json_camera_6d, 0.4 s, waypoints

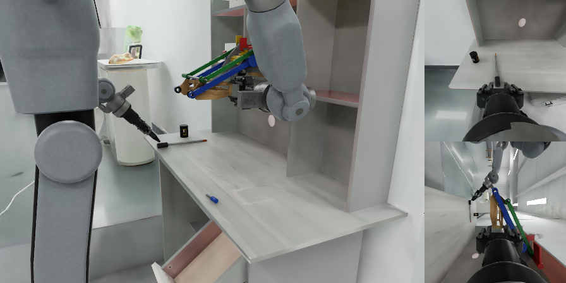R 55 -161 989, -41 -24 88, 2 -97 -26, 41. L -230 -11 1337, 62 61 50, 43 27 -86, 34. Camera 410, 0 -96 -28
{"right": {"position": [0.055, -0.161, 0.989], "rotation": [-0.914, 0.090, -0.396, 0.016, -0.966, -0.257], "gripper": 0.041}, "left": {"position": [-0.230, -0.011, 1.337], "rotation": [0.658, -0.747, 0.092, 0.428, 0.271, -0.862], "gripper": 0.034}}

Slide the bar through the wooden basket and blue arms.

{"right": {"position": [0.055, -0.161, 0.989], "rotation": [-0.913, 0.090, -0.397, 0.016, -0.966, -0.257], "gripper": 0.000}, "left": {"position": [-0.212, 0.018, 1.356], "rotation": [0.651, -0.750, 0.119, 0.446, 0.251, -0.859], "gripper": 0.034}}
